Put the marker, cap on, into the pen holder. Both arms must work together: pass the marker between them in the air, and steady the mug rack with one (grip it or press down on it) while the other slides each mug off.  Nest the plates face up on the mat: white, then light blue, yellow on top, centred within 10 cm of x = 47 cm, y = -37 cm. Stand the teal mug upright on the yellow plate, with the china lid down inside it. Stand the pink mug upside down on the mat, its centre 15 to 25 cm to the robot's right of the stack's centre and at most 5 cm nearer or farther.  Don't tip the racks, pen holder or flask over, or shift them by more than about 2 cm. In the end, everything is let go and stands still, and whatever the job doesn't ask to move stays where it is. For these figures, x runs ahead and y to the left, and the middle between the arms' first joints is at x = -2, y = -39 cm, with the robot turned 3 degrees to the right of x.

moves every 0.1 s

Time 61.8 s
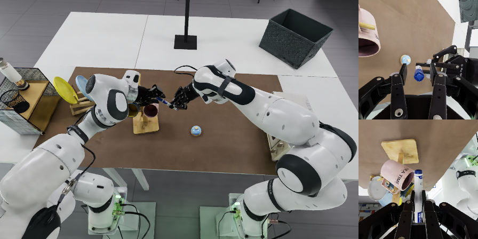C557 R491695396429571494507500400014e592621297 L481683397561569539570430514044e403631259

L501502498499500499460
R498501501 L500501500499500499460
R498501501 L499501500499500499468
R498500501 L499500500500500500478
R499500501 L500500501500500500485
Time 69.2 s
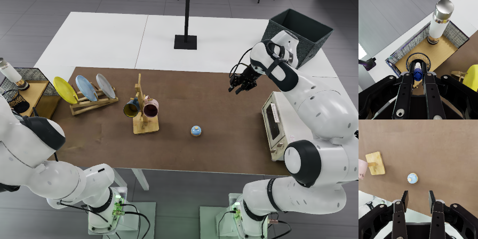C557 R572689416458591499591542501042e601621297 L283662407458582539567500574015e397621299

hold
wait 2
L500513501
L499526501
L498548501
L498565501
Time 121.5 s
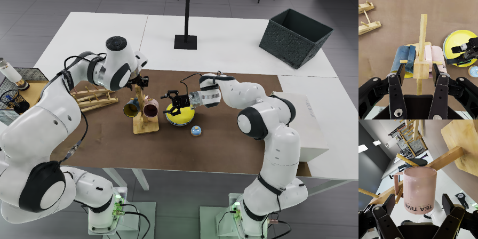C557 R474722418402502479513584448087e582646348 L449684414499595531600500504052e403622283

R500504498 L504498503
R500503498 L502498502
hold
hold
L498500498
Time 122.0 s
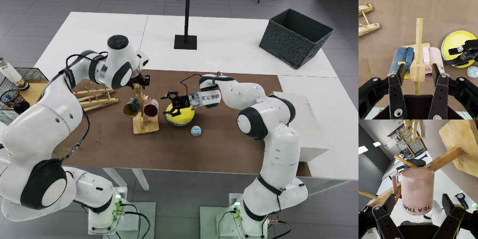C557 R474723418402503480513584447087e582646348 L451684415499595531600500503052e403622284

L498500498
R501498500 L498500497
R501498500 L498500497
R501498500 L498500497
R501498500 L499500498
R501498500 L499500498
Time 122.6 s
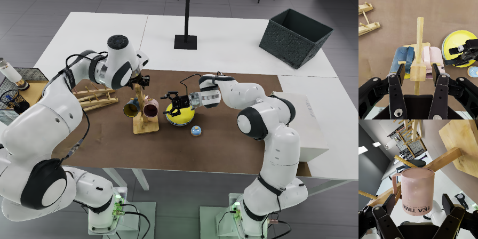C557 R474723418402503480513584447087e582646348 L450684415499595530600500503052e403622284

hold
hold
hold
hold
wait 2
R493500498 L499499499500500500460
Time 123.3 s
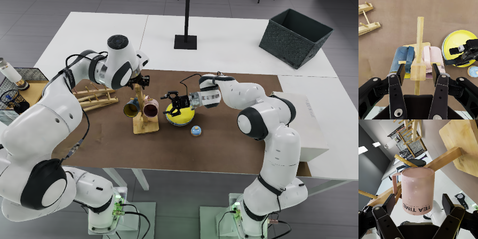C557 R474723417402503480513584447087e581645347 L450684415499595530600500503051e403622284

R486499497 L500500499500500500460
R477499495 L500500500500500500460
R470499493 L500500500500500500461
R466499493 L500501500500500500471
R465499495 L500501500500500500474
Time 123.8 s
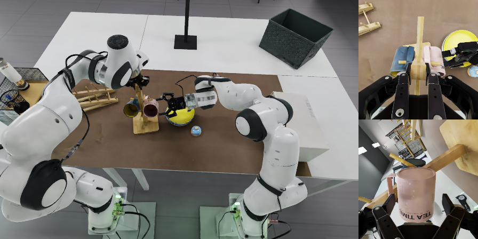C557 R467723414402504480514584447087e579645346 L450684415499595530600500503026e403622284

R469499498 L500501500500500500474
R473500501 L500501500500500500474
R481501505
R486502507
R490503508
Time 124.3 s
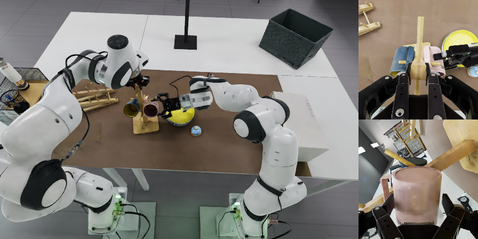C557 R461722412402505480515584447087e577645345 L450684415499595530600500503026e403622284

R491504508
R492504508
R492503508
R492503507
R494502505
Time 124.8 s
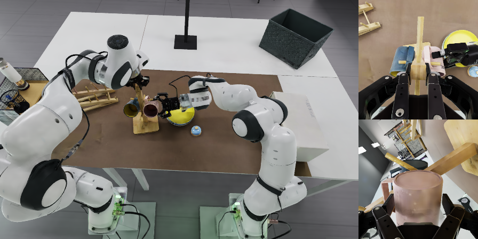C557 R459723414402504480514584447087e576647347 L450684415499595530600500503026e403622284

R497501503500500500460
R500499502501500500460
R501498500501500500460
R502498499501500500460
R502498499501500500460
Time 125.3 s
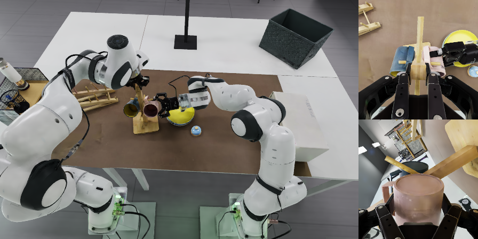C557 R458723415402503480513584447081e576648348 L450684415499595530600500503026e403622284

R502498499501500500460
R502498499
R502499499
R502499499
R502499499
R502499498
R502499498
R502499498
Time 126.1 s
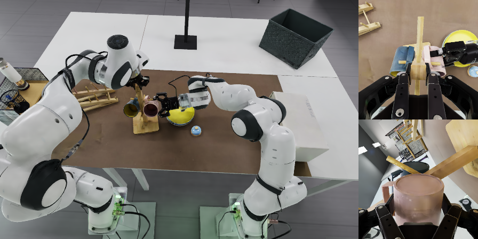C557 R459723415402503480513584447081e576648348 L450684415499595530600500503026e403622284

R502500498
R501501497
R501501497
R501501497
R501501497
R501501497
R501501497
R500500498
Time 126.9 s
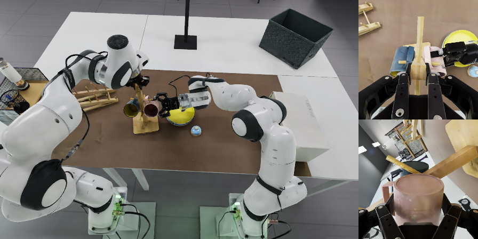C557 R459723415402503480513584448081e576648348 L450684415499595530600500503026e403622284

hold
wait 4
R505495499
R510490498
R522485499
R534482500
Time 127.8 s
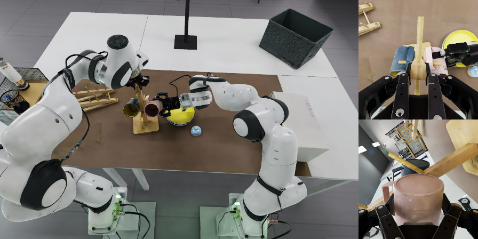C557 R461721414402504481514585448081e577646346 L450684415499595530600500503026e403622284

R543481501
R547480500
R544486507508497505490
R540492513516495508490
R536500523527493513490
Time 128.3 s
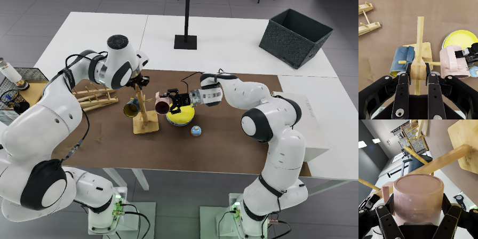C557 R476716416402504480512590458081e584642344 L450684415499595530600500503026e403622284

R533506530534491516490
R533509535538490518490
R533511538540490519490
R538511534541489520490
R542510529541489520490
